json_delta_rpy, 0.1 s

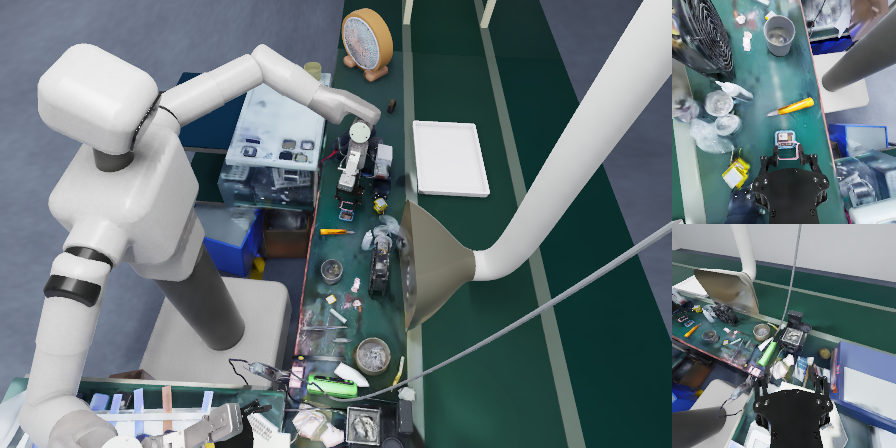R 355 -431 273, 75 31 -58, 39 -92 0, 70. L 460 271 54, -12 -38 -92, -99 15 6, 37. Camera 488 -525 1099, -5 56 -83, 100 8 0

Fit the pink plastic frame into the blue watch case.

{"left": {"position": {"x": 0.3, "y": -3.4, "z": -3.1}, "grip": 0.48}}
